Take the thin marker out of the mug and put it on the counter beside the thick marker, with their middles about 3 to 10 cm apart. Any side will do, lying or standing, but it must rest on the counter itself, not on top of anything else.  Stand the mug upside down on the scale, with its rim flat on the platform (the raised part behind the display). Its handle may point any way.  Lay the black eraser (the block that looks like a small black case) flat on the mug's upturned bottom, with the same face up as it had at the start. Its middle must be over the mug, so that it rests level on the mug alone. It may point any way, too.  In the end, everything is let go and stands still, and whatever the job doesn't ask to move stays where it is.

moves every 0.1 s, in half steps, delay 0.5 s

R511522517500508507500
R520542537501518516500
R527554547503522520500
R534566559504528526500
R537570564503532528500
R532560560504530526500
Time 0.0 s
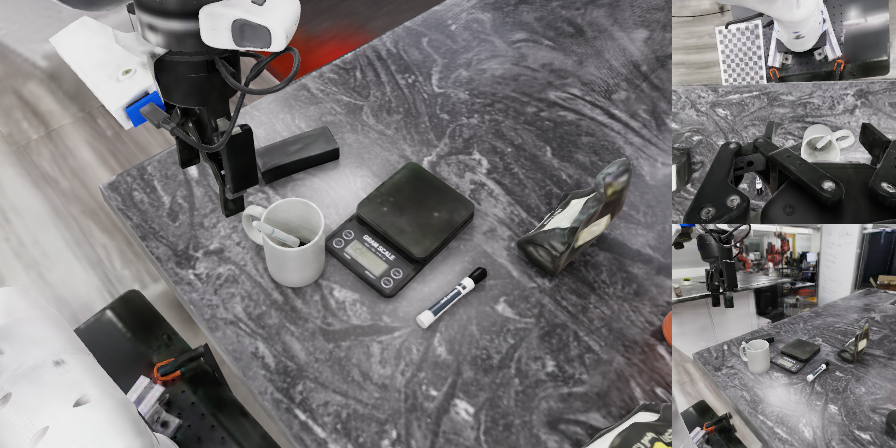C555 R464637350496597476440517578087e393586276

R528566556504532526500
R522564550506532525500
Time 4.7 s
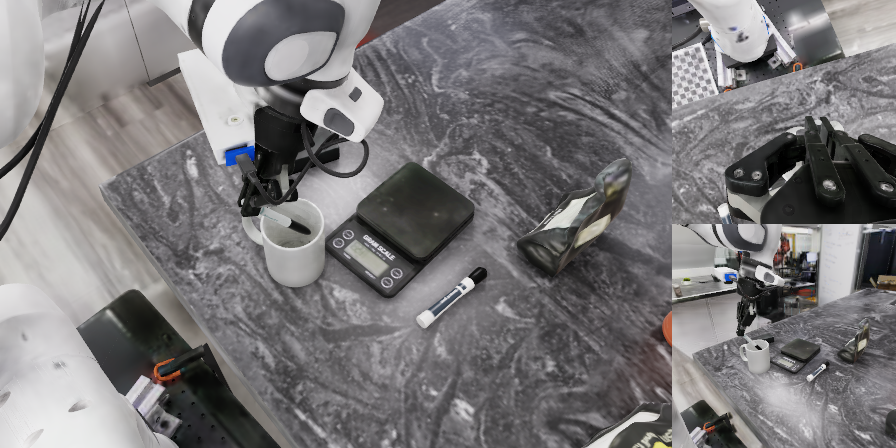C555 R469658365467593488462499592010e407577291

R574540464505484481490
R585544462507482477490
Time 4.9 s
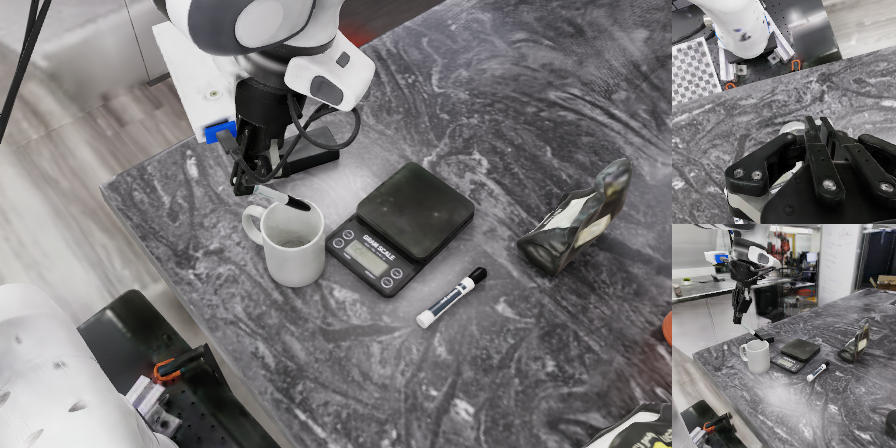C555 R469649364472596491459497591010e403579288

R565534464505486481490
R565534464506486480490
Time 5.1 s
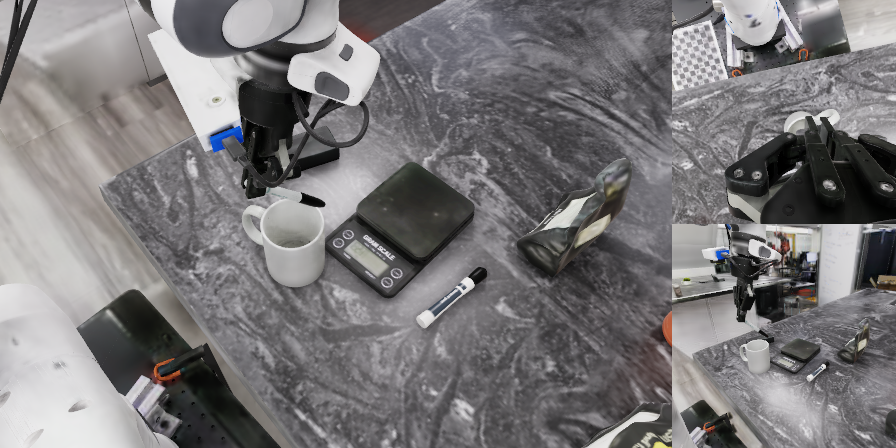C555 R474648361478597492455497589010e401580286

R569534464508484479490
R580538462510482475490
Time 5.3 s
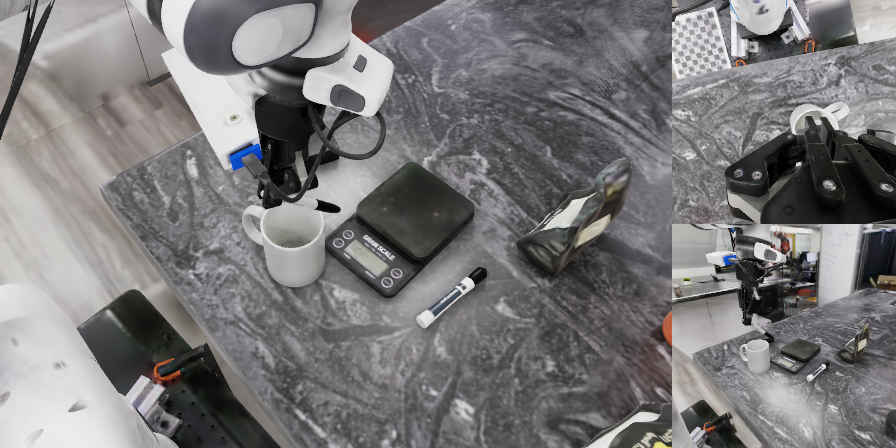C555 R479651360482598493452498588010e402580286

R563530465507486481490
R563532465509484480490
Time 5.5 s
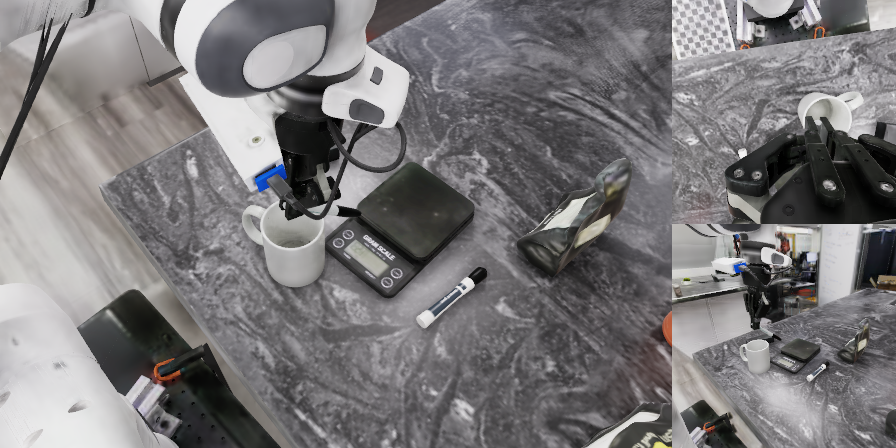C555 R485654358487599494448498586010e402580285

R569534467511484479490
R578540463511480477490
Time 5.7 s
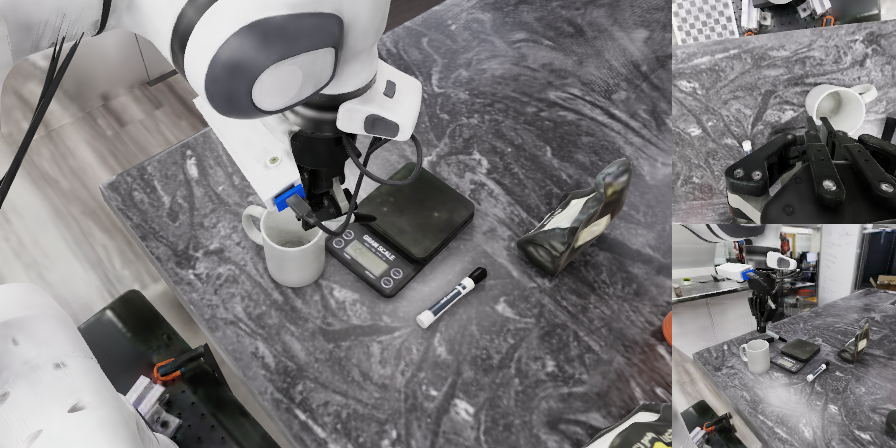C555 R489656357491599496446498584010e402580285

R560534468508486483490
R562534467508484483490
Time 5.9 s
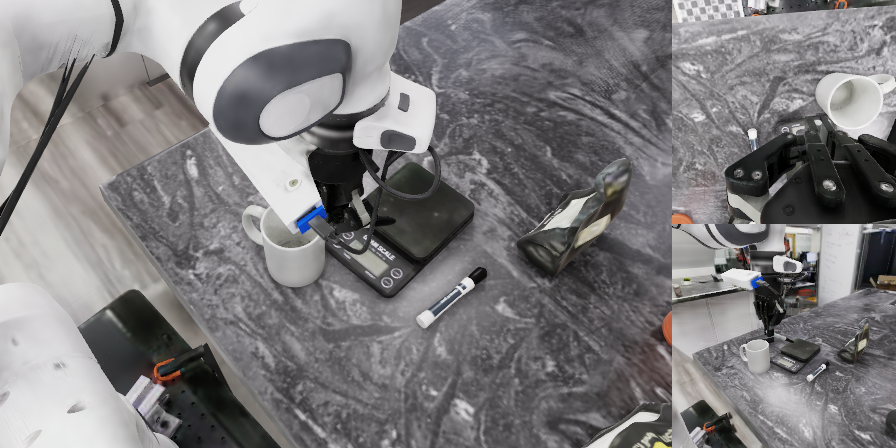C555 R495659355496600500442498582010e402580284

R568536470510482482490
R582542468511480479490
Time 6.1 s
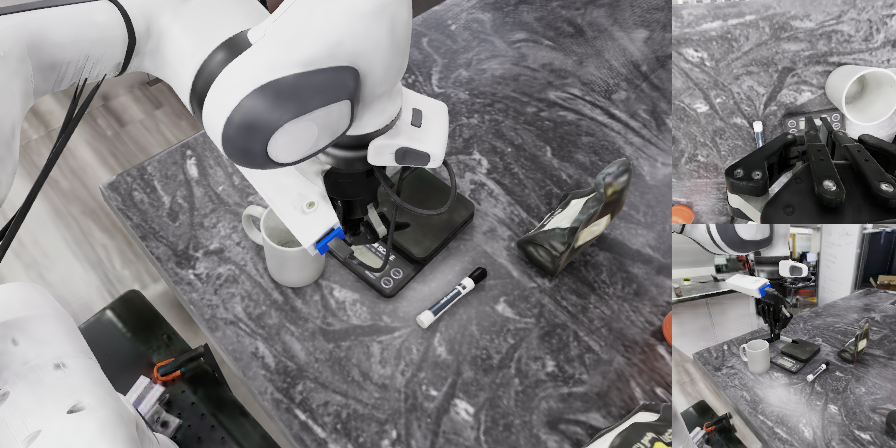C555 R500661354500600503440498580010e402580284

R563536473507484484490
R566540473508484486490
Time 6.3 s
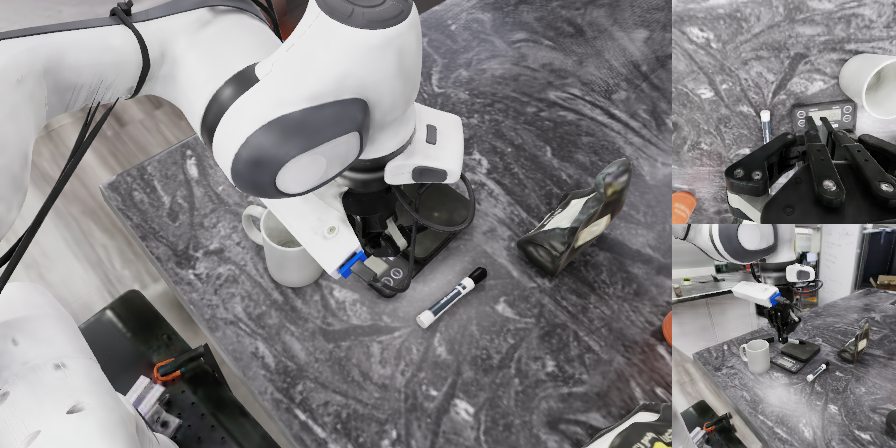C555 R505664352504600507436498577010e402580283

R571540475509482485490
R582546473513480483490
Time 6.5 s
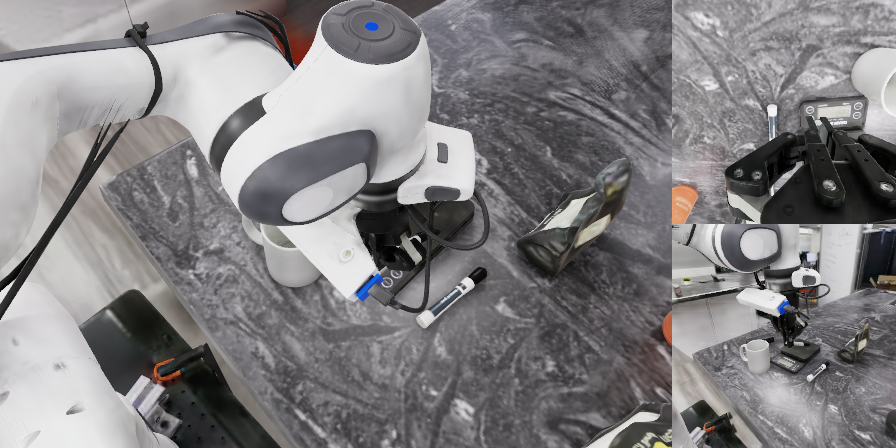C555 R509666350508599510434497575010e402580282

R563538480510484486490
R562542485511484488490
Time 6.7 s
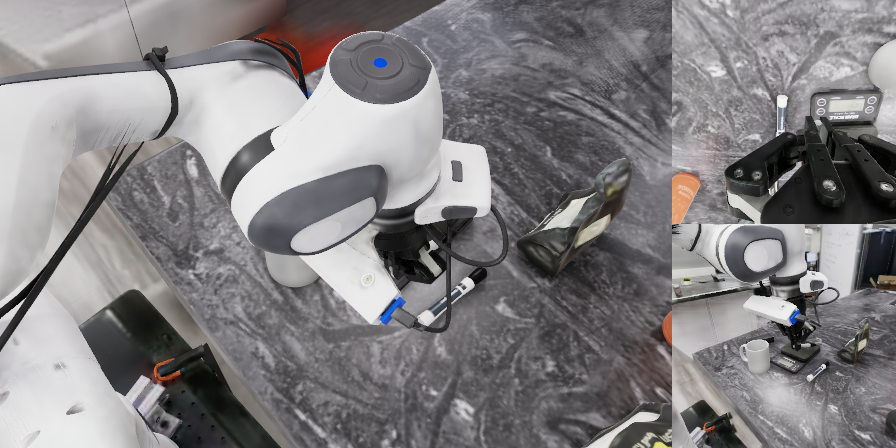C555 R515668348512598515431498572010e404580282

R564544493513482487490
R574548494518480487490
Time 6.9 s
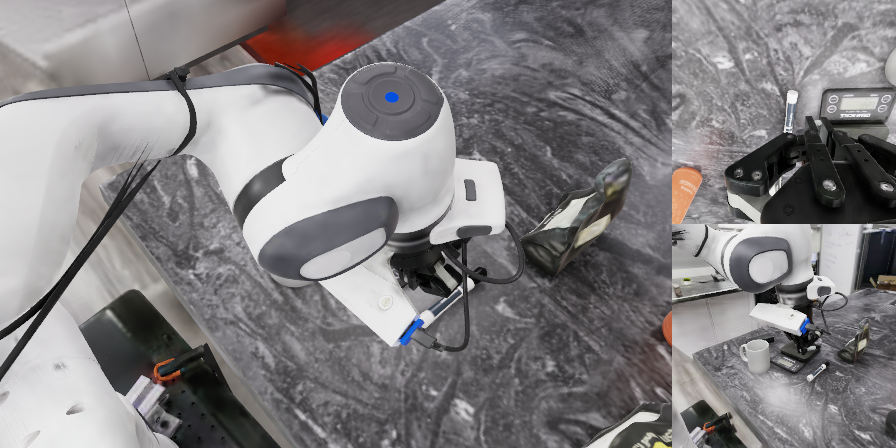C555 R520671346515597518428498570010e406579282

R565564495518480487490
R553568498517482489490
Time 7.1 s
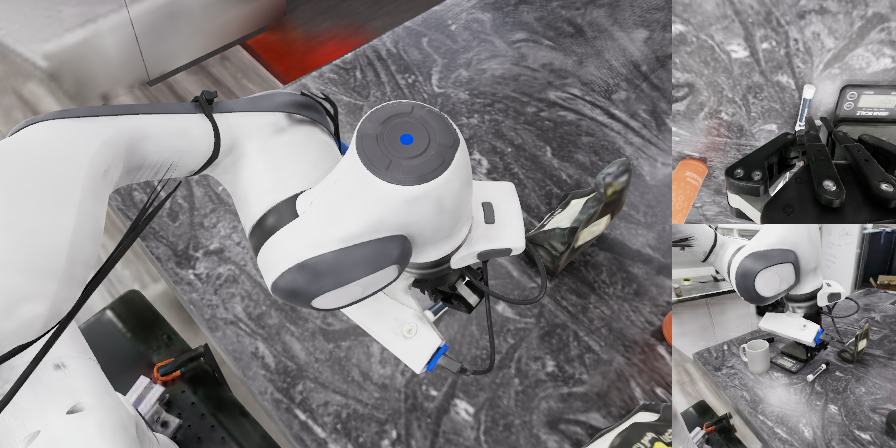C555 R526673343519596522426499567010e408579282

R539566502513484490490
R526552508507486493490
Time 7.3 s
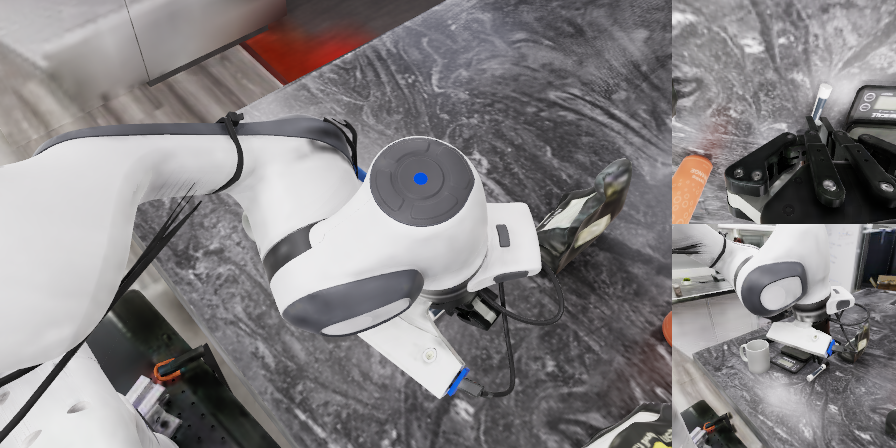C555 R530676341521594525424500565010e412578282

R515546512504490495490
R507538515502494499490
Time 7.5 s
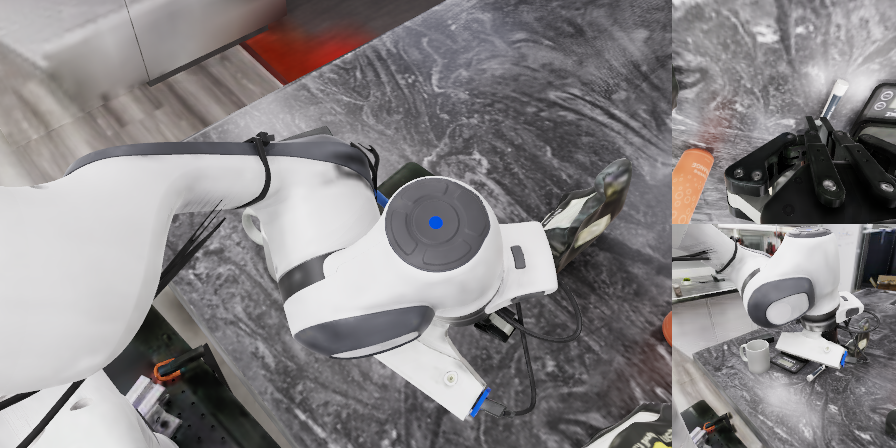C555 R535679340524592531421500561010e417577281

R504534514
R501532513
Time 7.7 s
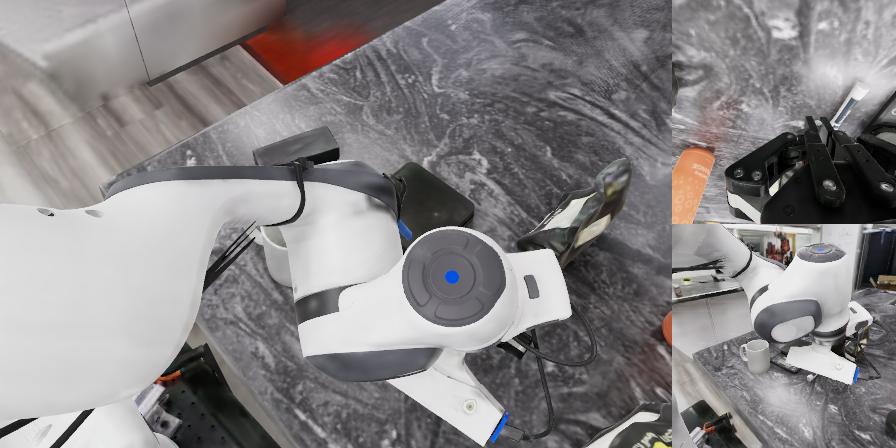C555 R539684338525590536419499558010e422577281

R502528511
R500528512
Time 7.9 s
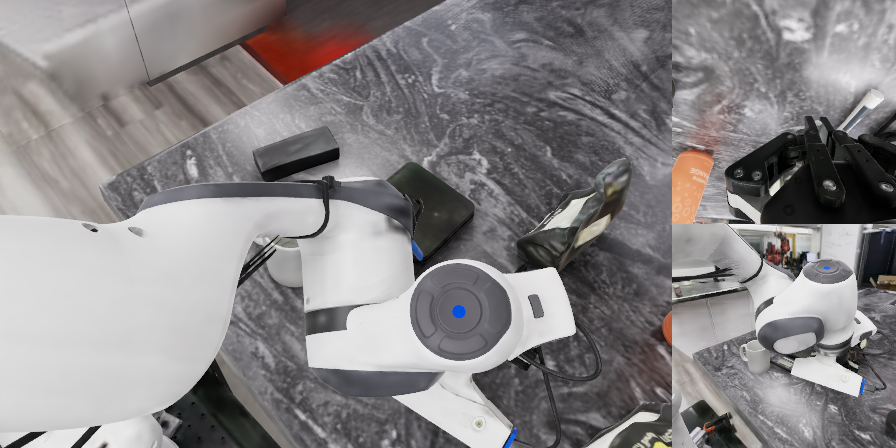C555 R541688338526589538417500556010e426577281

R499526510
R499526510
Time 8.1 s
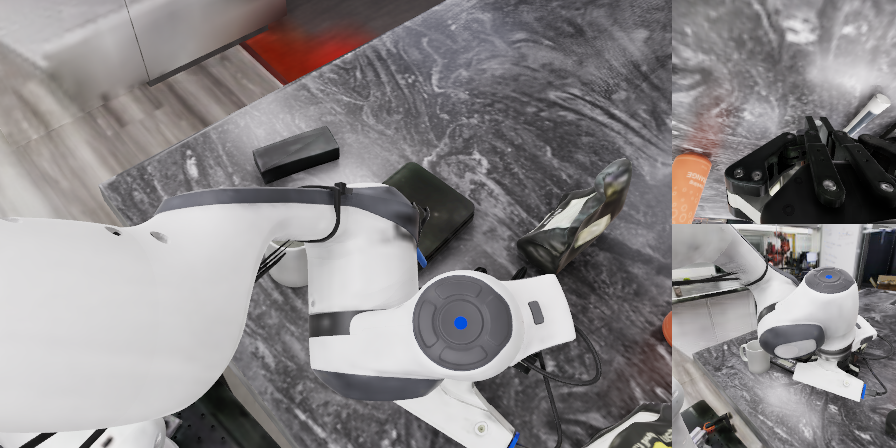C555 R542690338525588539417500555010e429577281

R499520510
R500514512
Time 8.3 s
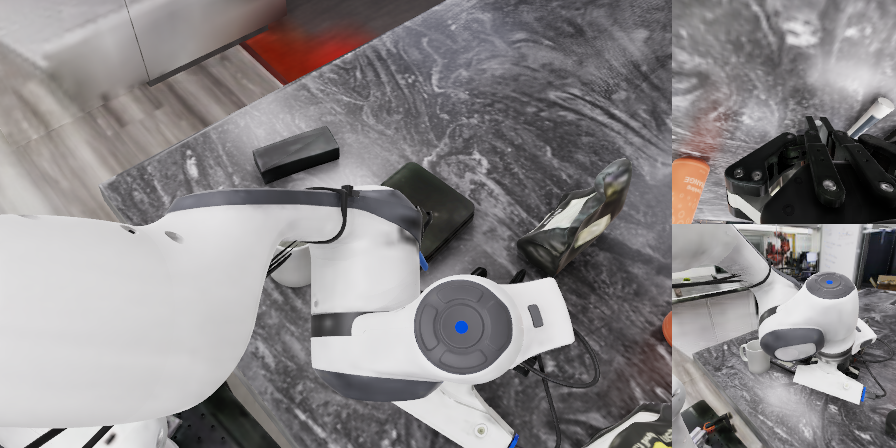C555 R542692338525589539417499555010e431576281

R500510512
R500508512
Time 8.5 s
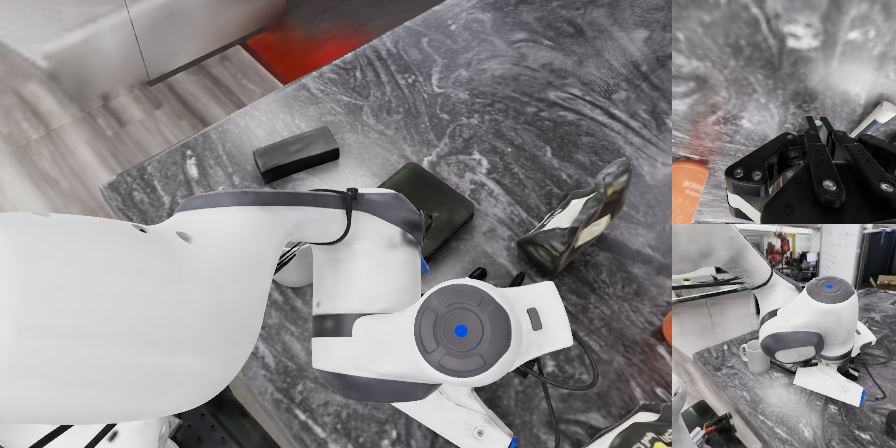C555 R542693338525589539417499555010e432576282

R500506512
R500506512
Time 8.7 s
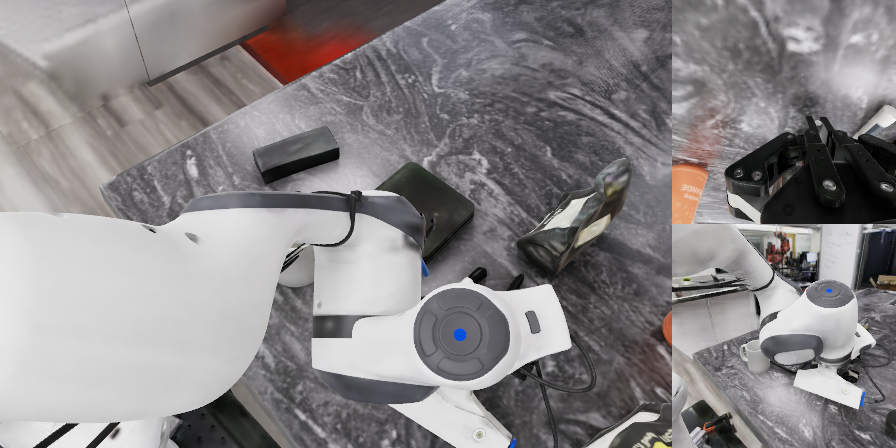C555 R542695338525589539417499555010e433576282

R499504510
R499504506
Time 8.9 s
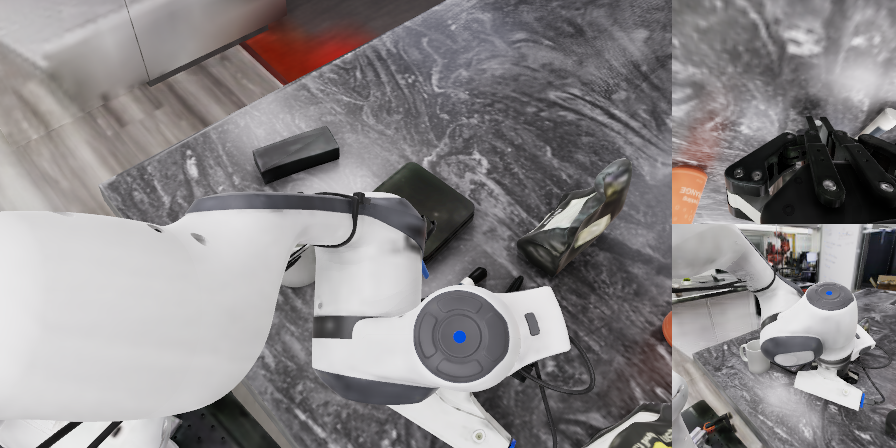C555 R542695338525589539417499555010e433576282

hold
hold
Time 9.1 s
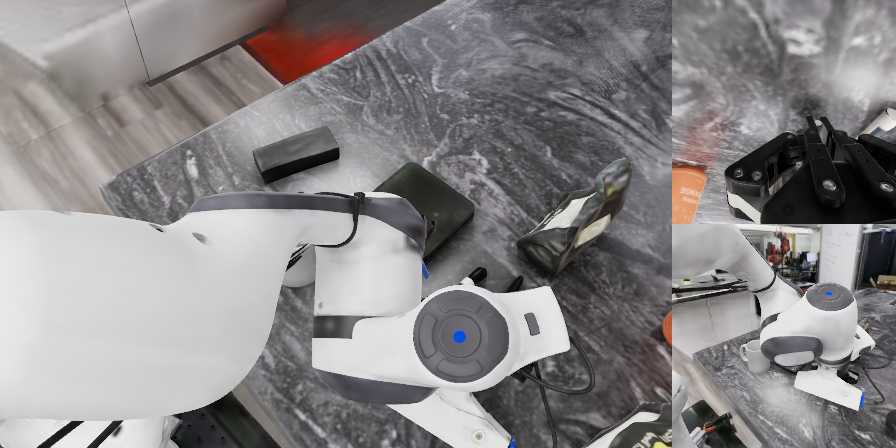C555 R542696338525589539417499555010e434576282

hold
hold
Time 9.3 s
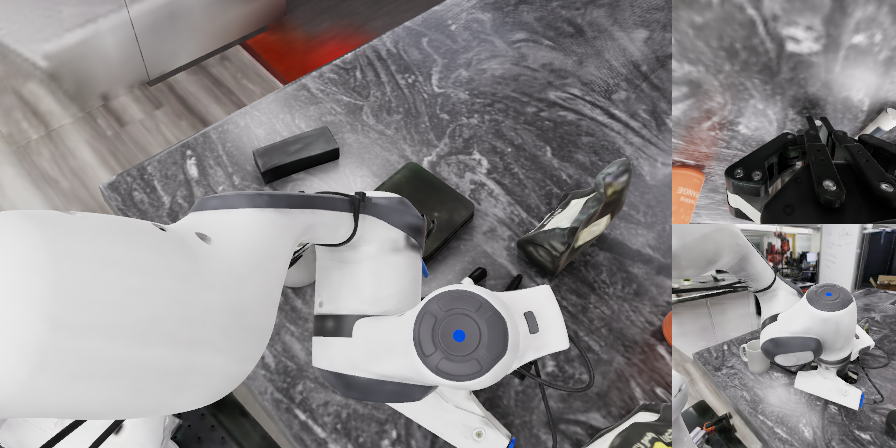C555 R542696339525588539416499555010e434576283

R498482497500500500540
R497466495500500500540
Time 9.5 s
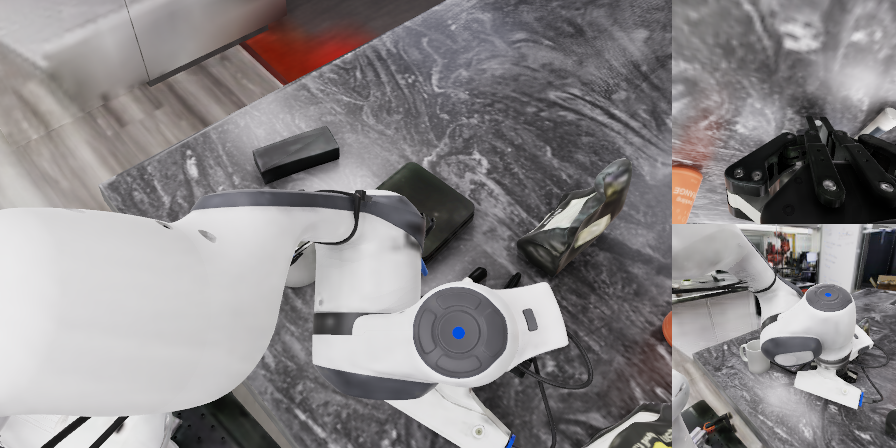C555 R542696340525589539416500554010e435576283

R492434491497494502540
R485404488491490505540
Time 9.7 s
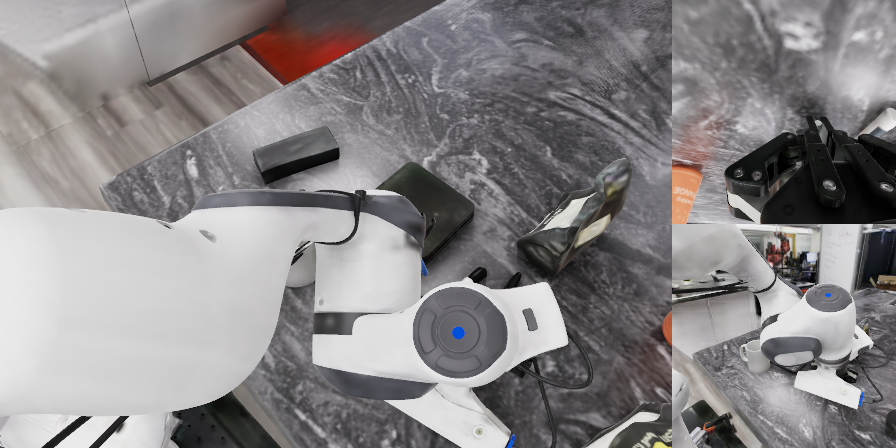C555 R542696340525588539416500554010e435576283

R471392492483480511540
R459390495476472515540
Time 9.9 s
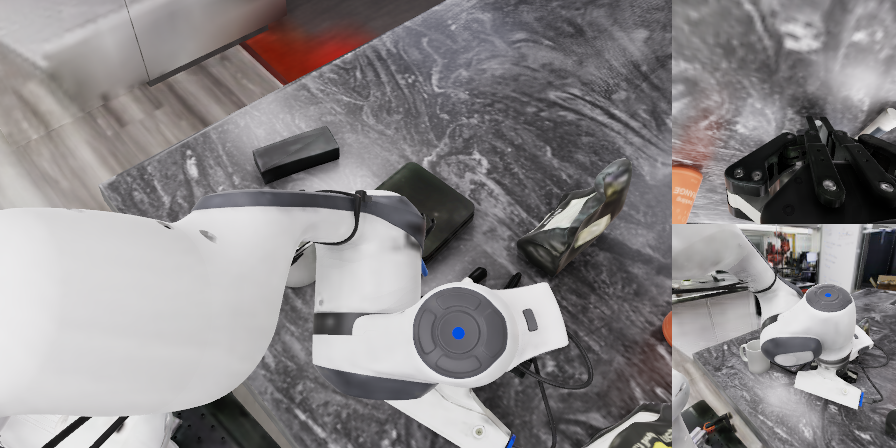C555 R542696339525588539416500554010e435576283

R442406505468466517538
R430422513461466517528
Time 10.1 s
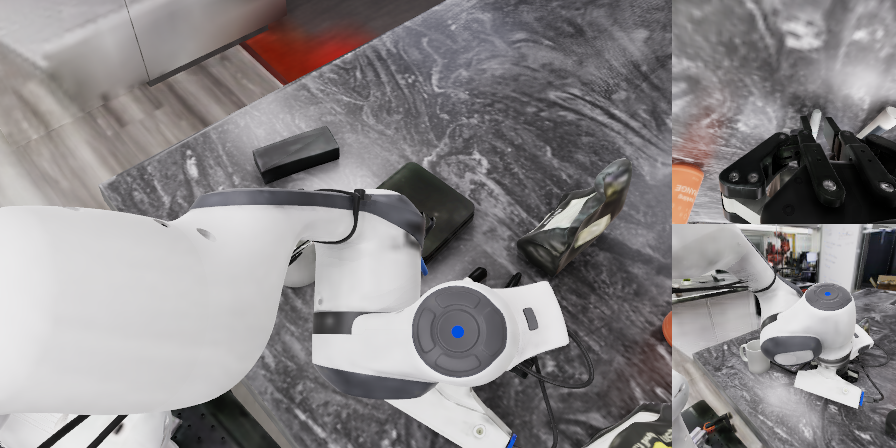C555 R542695339526588539416501554025e433576283

R423438517457466515519
R421448516454466512510
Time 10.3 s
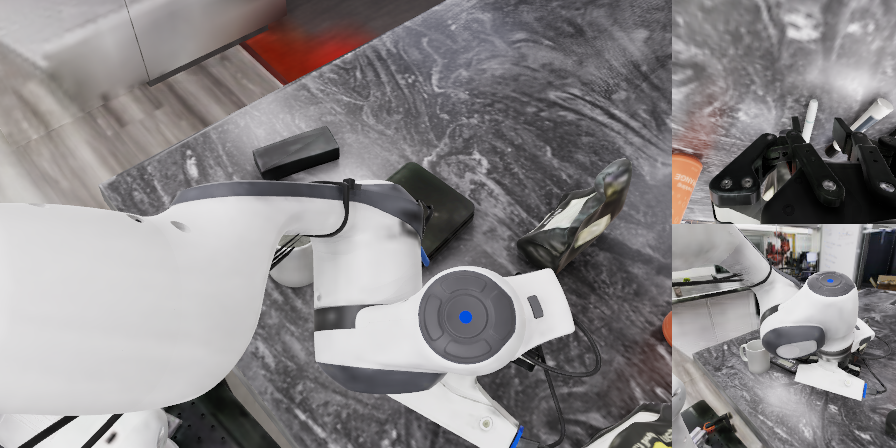C555 R541690340523590538414501551044e430576282

R421456513452466511500
R423458512452466506500
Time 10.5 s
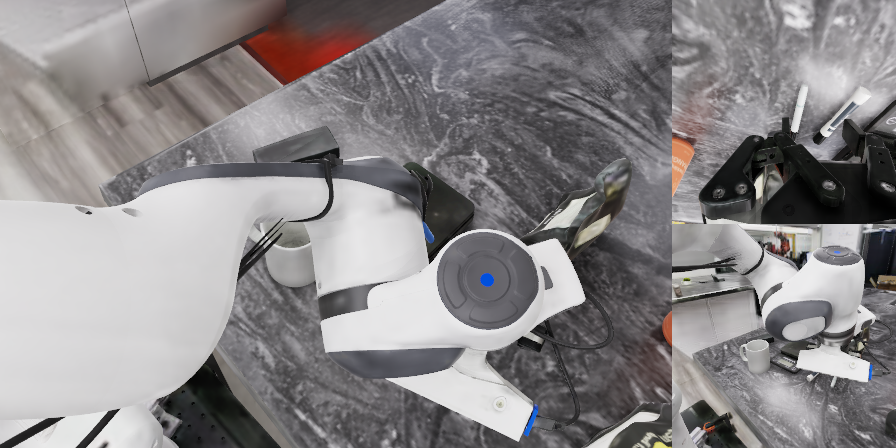C555 R539682341517592536410500543063e425577281

R424462514453466503500
R422464515452466502500
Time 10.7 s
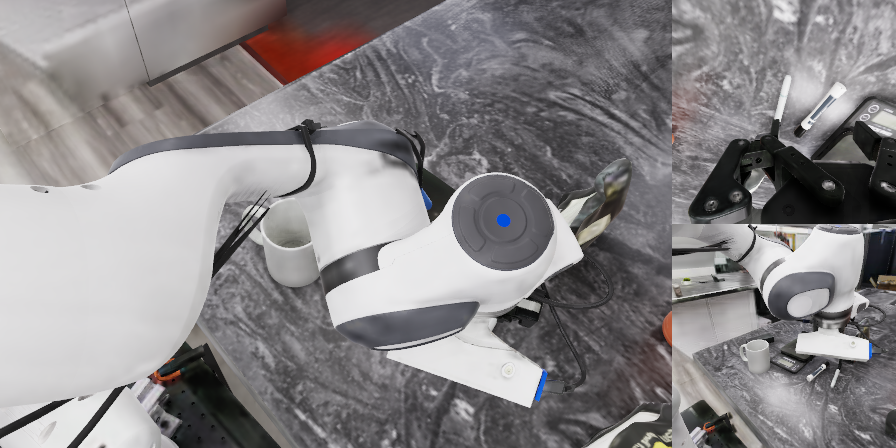C555 R533677344510595530406499533082e423577280

R423468517451466497500
R423470517452468495500
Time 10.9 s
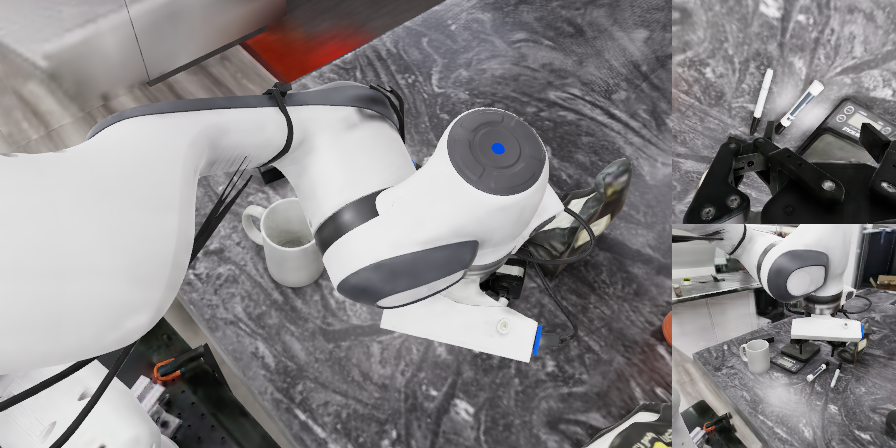C555 R527674347504597522403499522087e421577281

R425472516451468490500
R428474516450468488500
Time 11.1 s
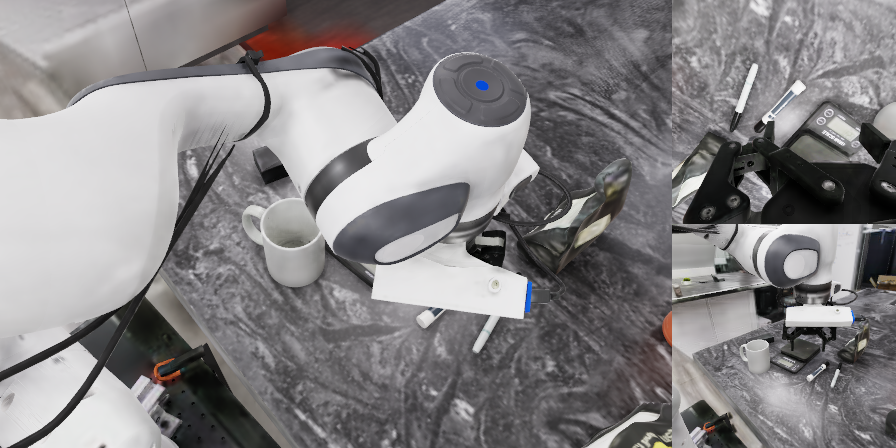C555 R521672350500599513401499512087e421576283

R431476517451468486500
R433478518452468483500
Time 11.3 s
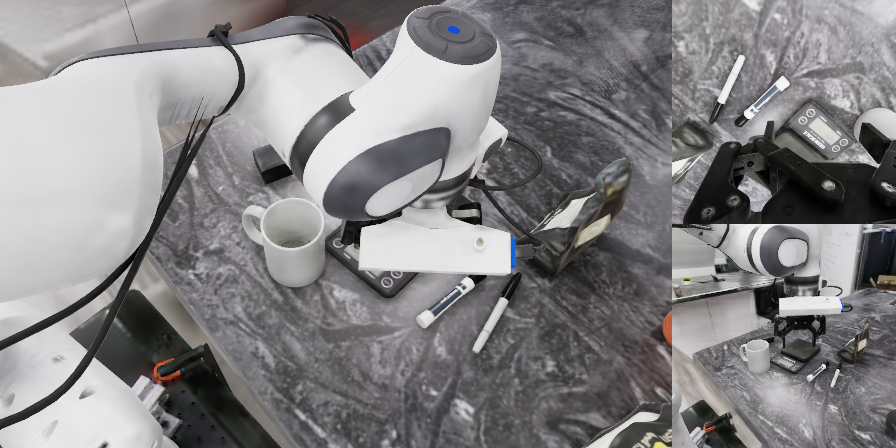C555 R515671354498600503400498501087e420576284

R437480520452468480500
R440482521453468477500
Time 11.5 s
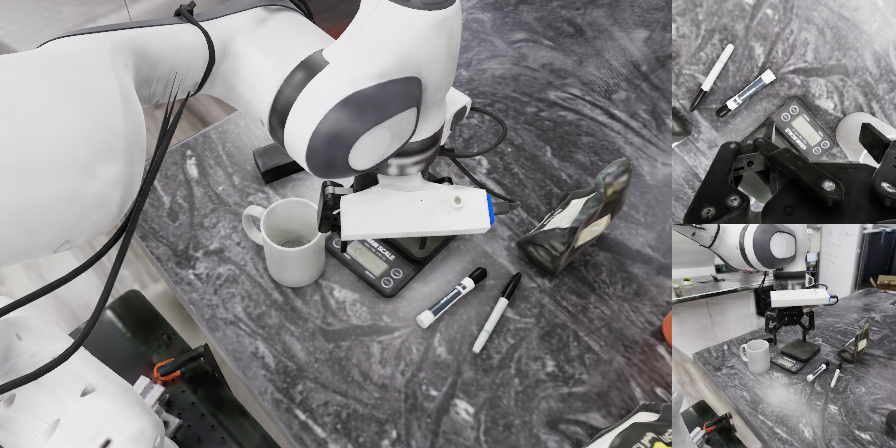C555 R508670357499600493401498490087e420576285

R442482524455468474500
R443482526457468472500
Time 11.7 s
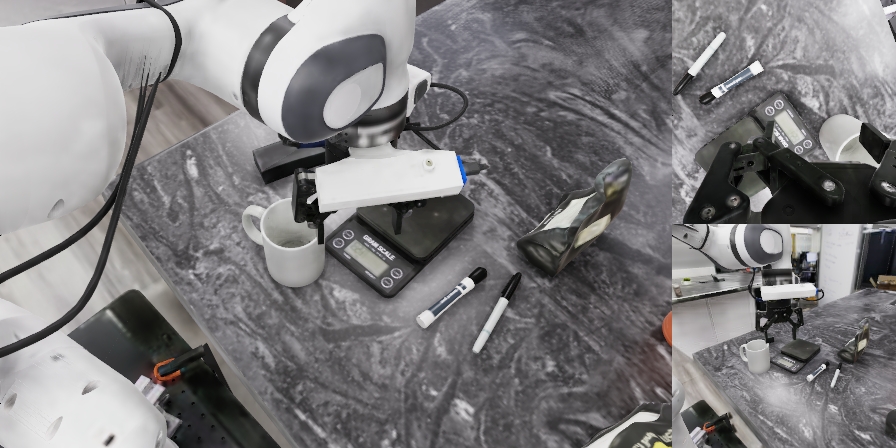C555 R501669360501599483402498480087e420576286

R444484528458468470500
R446484531458468467500
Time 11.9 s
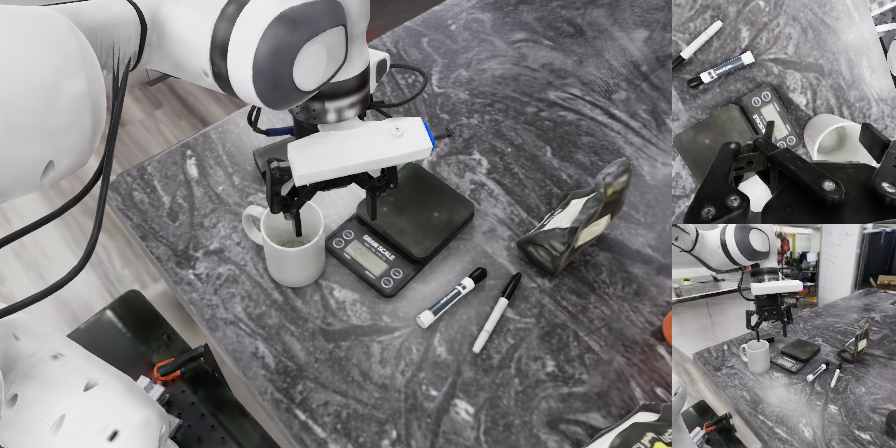C555 R494669363506597475405498469087e420575287

R447484533461468463500
R449486536464468461500
